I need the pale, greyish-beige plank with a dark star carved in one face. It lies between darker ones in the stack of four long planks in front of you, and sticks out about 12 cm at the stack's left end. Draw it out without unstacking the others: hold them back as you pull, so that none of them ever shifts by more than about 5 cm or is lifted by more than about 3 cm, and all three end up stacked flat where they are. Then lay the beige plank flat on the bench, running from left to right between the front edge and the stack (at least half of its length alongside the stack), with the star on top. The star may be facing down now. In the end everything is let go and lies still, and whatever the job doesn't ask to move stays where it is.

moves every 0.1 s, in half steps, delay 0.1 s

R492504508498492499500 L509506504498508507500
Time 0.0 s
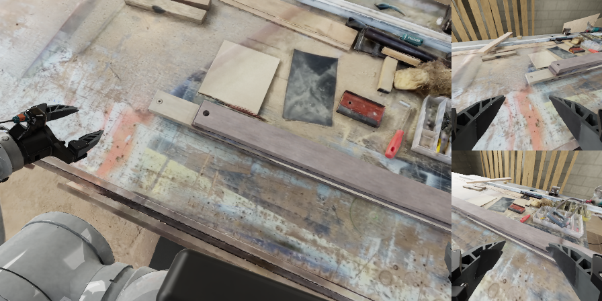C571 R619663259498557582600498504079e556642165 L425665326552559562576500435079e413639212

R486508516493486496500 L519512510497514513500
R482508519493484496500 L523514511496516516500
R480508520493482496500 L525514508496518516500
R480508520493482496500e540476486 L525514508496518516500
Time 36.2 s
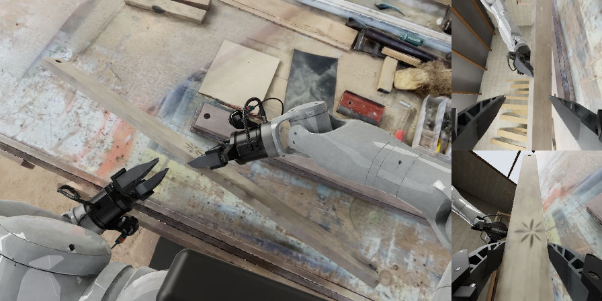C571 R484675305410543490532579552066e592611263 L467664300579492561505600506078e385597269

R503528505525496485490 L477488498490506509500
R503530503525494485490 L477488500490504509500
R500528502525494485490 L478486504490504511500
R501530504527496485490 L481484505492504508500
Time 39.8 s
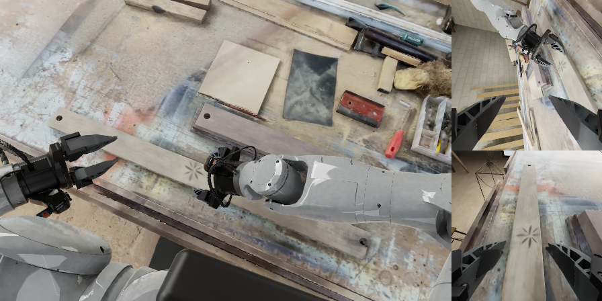C571 R486697303437573526538501592078e591609265 L446652304582534547474594478078e393552262

R506484500
R506484500
R504486501
R504488501
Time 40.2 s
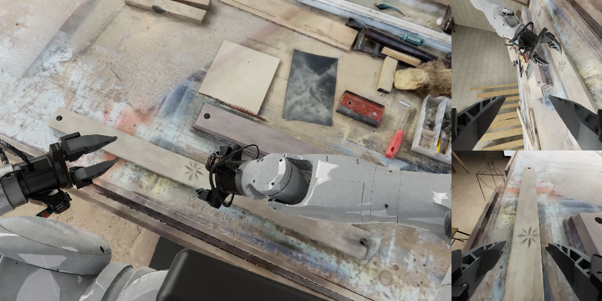C571 R487694303437573526538501592078e592607264 L446652304582534547474594478078e393552262

R504490501
R504490501
R504490499
R504490499
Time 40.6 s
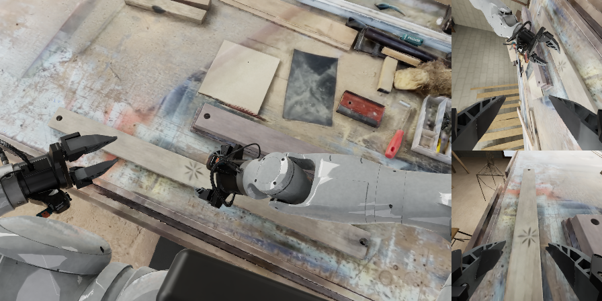C571 R487692302436573526538501592078e593606264 L446652304582534547474594478078e393552262

R504490501
R502490501
R502492501
R504492501
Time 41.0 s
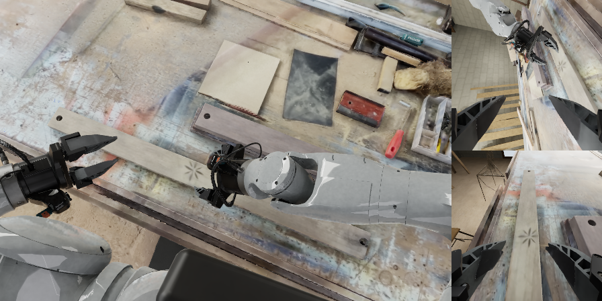C571 R488691302436573526538501592078e594605264 L446652304582534547474594478078e393552262

R504492501
R502492500
R502490500
R504490499
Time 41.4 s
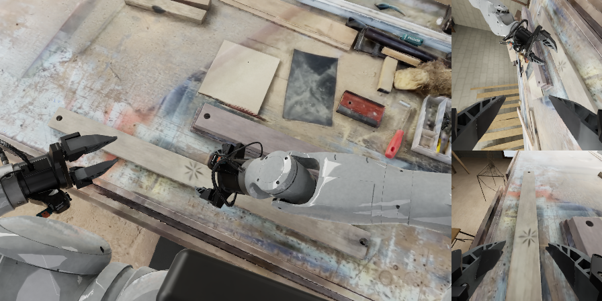C571 R488689302437573526538501592078e594604263 L446652304582534547474594478078e393552262

R504492501
R502496501
hold
hold
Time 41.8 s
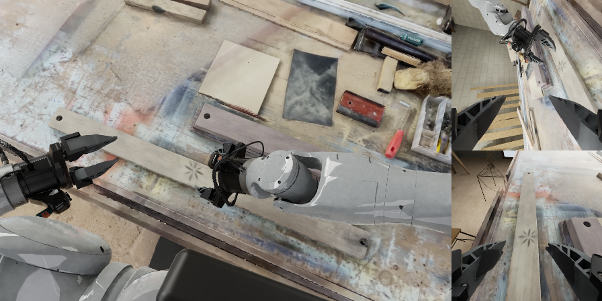C571 R488688302437573526539500592078e595604263 L446652304582534547474594478078e393552262

hold
hold
hold
hold
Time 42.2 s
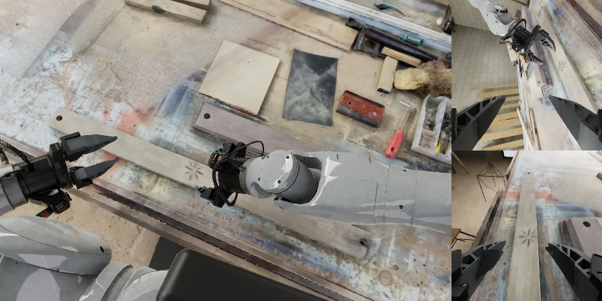C571 R488688302437573526539500592078e595604263 L446652304582534547474594478078e393552262

hold
hold
hold
hold
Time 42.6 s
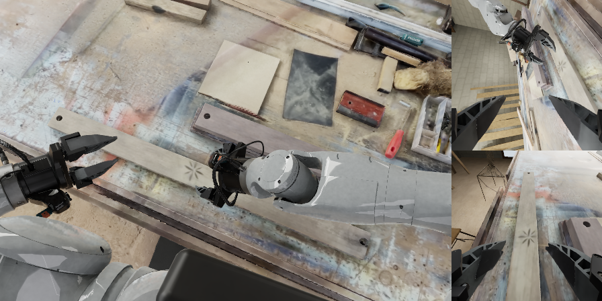C571 R488688302437573526539500592078e595604263 L446652304582534547474594478078e393552262

hold
hold
hold
hold
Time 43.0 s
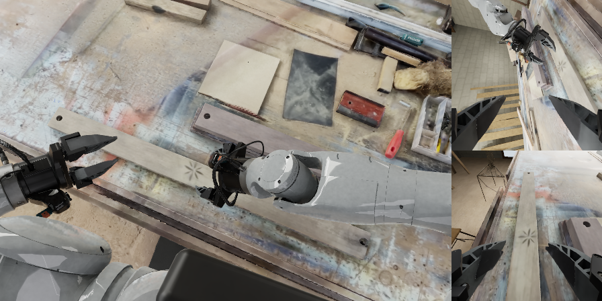C571 R488688302437573526539500592078e595604263 L446652304582534547474594478078e393552262

done
